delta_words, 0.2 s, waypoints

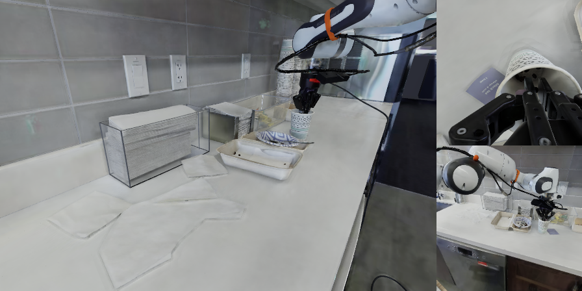R 339 231 879, -1 100 6, -85 2 -52, 11. Camera 329, 0 38 92, 100 -1 0

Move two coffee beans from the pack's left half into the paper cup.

R left 4 down 6 away 5 tipaway 0 open 14
